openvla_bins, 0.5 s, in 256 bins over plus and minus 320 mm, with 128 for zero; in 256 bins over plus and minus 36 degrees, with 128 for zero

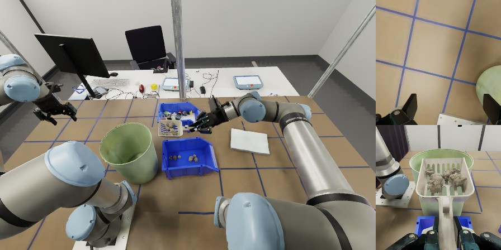R 22 15 726, -86 40 32, -10 -75 66, 21. L -601 -14 743, 2 65 76, 97 -21 15, 88. Camera 917, -3 -65 -76

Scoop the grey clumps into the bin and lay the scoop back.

109 128 122 116 149 83 1 128 128 128 128 128 128 255
